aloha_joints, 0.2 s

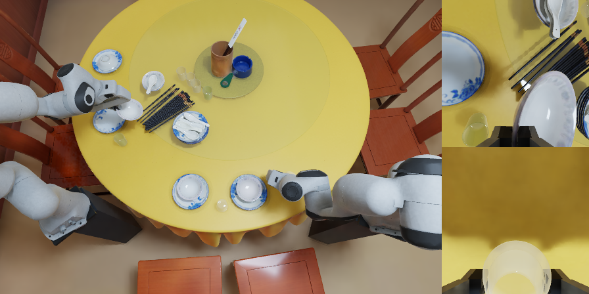R joints 61 27 -47 -150 -13 160 -14, 124 -289 48, 39 -18 -90, 40 92 -1, 47. L joints 12 -5 12 -150 -30 150 39, 405 470 200, 2 -30 -95, 13 -94 30, 4. Camera -225 -5 1264, 39 2 -92, 1 -100 -1
[0.218, -0.092, 0.201, -2.622, -0.521, 2.617, 0.677, 0.05, 1.061, 0.474, -0.823, -2.623, -0.225, 2.795, -0.242, 0.60]

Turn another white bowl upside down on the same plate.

[0.186, -0.138, 0.134, -2.657, -0.482, 2.669, 0.507, 0.00, 0.855, 0.318, -0.703, -2.671, -0.144, 2.845, -0.423, 0.47]
